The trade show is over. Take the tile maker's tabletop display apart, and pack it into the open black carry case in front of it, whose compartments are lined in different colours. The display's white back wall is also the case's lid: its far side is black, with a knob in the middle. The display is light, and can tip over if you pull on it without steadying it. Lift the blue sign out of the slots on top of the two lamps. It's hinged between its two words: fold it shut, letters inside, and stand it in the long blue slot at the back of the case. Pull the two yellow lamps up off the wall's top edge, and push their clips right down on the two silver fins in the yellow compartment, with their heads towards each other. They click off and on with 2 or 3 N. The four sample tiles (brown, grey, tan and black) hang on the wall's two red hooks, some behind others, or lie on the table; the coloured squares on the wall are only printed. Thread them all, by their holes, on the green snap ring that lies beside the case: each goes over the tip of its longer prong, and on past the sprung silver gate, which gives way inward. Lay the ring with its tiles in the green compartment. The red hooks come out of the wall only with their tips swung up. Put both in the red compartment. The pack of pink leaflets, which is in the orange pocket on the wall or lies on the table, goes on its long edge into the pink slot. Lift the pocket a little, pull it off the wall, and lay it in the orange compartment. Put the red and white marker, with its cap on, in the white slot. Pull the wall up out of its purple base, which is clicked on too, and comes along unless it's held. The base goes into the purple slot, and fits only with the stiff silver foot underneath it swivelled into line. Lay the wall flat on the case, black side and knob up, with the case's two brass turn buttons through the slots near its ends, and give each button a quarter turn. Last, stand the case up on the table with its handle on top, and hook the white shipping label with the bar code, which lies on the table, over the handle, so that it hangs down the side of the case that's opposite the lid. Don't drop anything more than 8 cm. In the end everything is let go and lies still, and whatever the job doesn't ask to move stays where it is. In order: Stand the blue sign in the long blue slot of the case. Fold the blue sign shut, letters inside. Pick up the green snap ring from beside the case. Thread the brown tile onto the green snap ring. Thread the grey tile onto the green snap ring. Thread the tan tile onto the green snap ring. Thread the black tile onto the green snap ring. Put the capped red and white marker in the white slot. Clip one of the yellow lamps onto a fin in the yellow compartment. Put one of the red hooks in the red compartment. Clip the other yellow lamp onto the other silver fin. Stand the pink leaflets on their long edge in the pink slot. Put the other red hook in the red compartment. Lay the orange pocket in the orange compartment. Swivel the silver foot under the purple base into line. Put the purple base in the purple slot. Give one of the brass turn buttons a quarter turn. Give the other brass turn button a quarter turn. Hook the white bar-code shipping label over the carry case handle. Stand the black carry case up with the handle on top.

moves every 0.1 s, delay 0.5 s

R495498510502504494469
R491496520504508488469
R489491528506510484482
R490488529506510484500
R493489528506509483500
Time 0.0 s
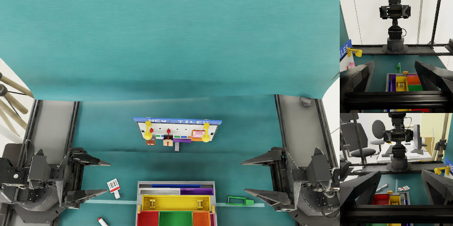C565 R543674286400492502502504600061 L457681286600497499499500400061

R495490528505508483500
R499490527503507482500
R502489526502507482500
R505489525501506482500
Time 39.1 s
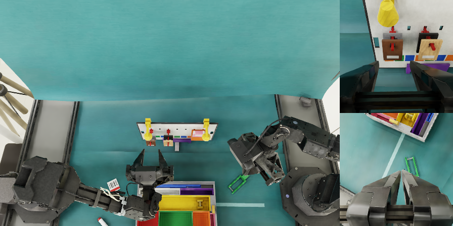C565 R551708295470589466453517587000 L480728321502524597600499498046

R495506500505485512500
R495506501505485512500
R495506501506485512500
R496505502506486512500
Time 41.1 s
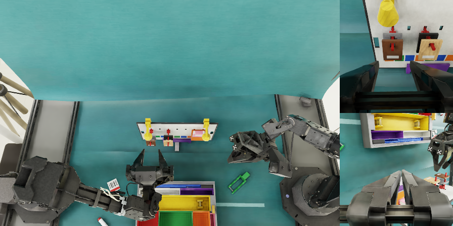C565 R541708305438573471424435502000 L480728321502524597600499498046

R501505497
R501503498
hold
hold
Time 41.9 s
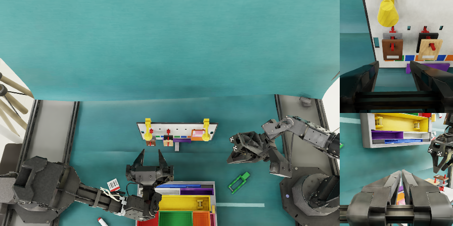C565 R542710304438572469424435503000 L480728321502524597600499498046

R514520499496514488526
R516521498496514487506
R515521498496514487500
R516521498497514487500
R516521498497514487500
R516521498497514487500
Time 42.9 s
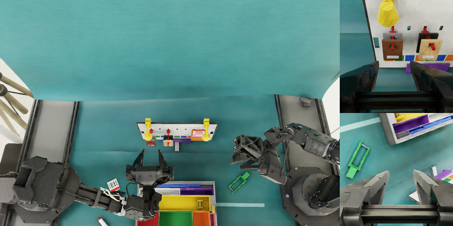C565 R550722304450584479416459535035 L480728321502524597600499498046

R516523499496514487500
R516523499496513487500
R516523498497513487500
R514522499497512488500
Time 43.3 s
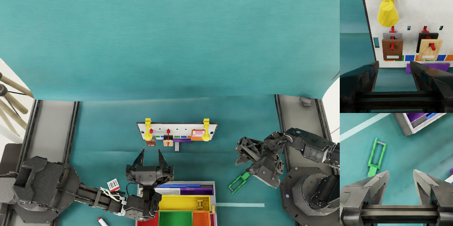C565 R556729304461590482419475554035 L480728321502524597600499498046

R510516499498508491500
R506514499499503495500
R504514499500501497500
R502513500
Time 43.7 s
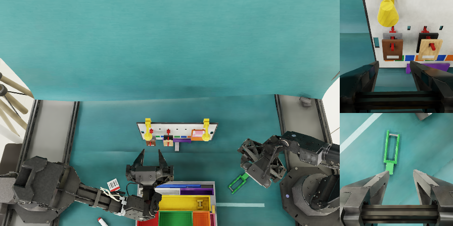C565 R562737304472595483429492570035 L480728321502524597600499498046

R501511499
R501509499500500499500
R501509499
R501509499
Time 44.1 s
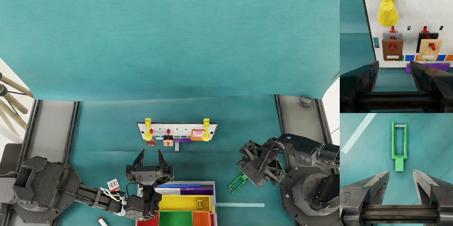C565 R564742304479596483435499576035 L480728321502524597600499498046

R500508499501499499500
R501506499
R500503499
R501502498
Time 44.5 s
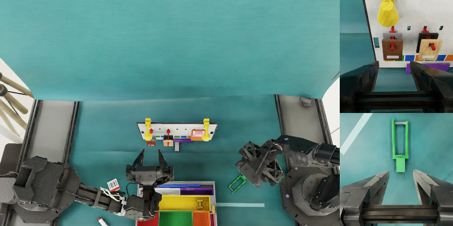C565 R565746304480596483436500577035 L480728321502524597600499498046

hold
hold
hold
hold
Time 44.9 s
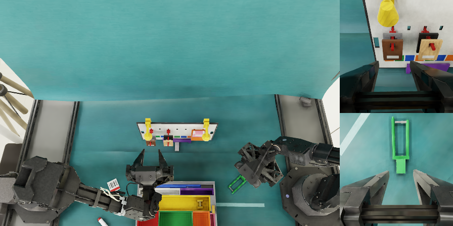C565 R565748304480596483437501577035 L480728321502524597600499498046

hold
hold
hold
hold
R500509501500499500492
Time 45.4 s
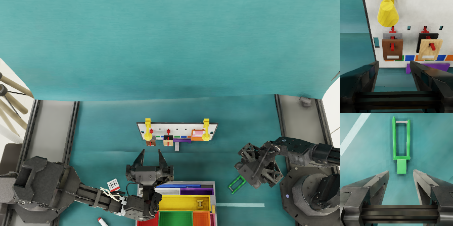C565 R565748304480597483436501577035 L480728321502524597600499498046

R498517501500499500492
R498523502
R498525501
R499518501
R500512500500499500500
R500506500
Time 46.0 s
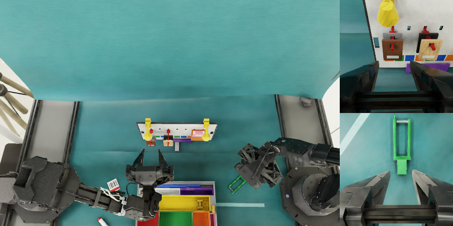C565 R565750304481597483435501576028 L480728321502524597600499498046

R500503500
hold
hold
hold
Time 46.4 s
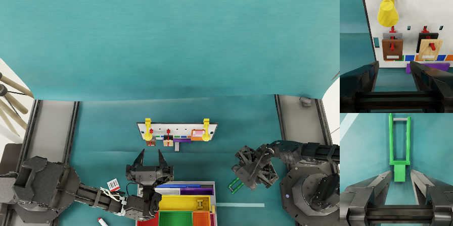C565 R564757304481597483435500576028 L480728321502524597600499498046

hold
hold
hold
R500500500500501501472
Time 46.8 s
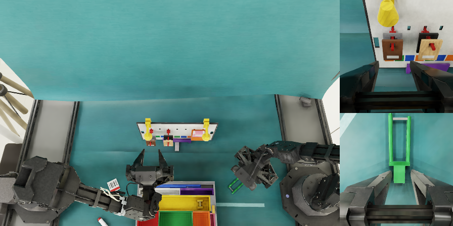C565 R564758304481597483435500576028 L480728321502524597600499498046

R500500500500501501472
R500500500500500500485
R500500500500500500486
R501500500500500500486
